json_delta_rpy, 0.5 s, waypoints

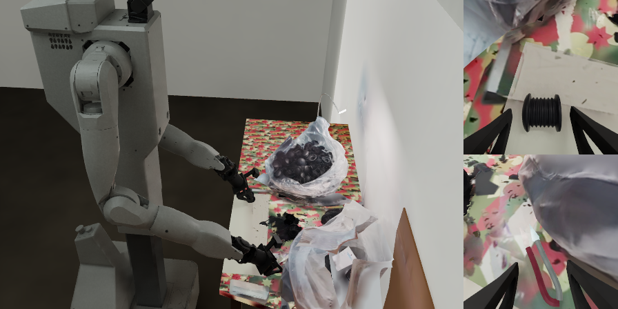R 586 -200 19, 68 34 -65, 45 -89 0, 55. L 442 188 29, 53 16 -83, 29 -96 -1, 67. Base. Camera 572 -1464 1382, -10 82 -56, 99 12 0

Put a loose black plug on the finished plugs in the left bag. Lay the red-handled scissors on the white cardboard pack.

{"right": {"position": {"x": -0.3, "y": 0.8, "z": -4.7}, "rotation": {"roll": 0.0, "pitch": 0.1, "yaw": 0.0}, "grip": 0.63}, "left": {"position": {"x": 2.1, "y": 1.2, "z": -10.8}, "rotation": {"roll": 0.0, "pitch": 0.1, "yaw": -0.1}, "grip": 0.76}, "base": {"forward": -0.1, "left": 0.3, "turn_left": 0.0}}
